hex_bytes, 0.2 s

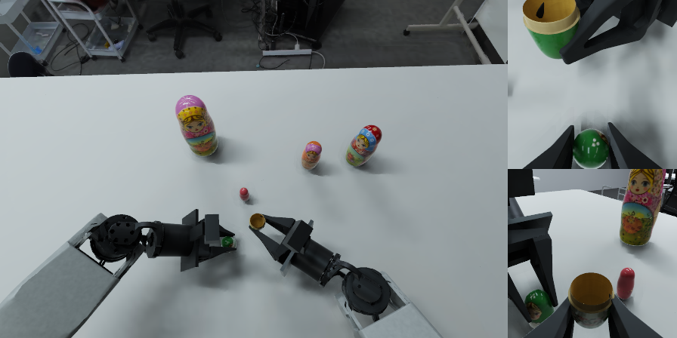R -7 489 119, -81 14 57, 57 -1 82, 26. L -68 531 92, 79 62 7, 9 -1 -100, 27. Camera 559, -3 90 44, 100 3 0

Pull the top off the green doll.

800800800800800800CE67EF7FB80B8137F7806909
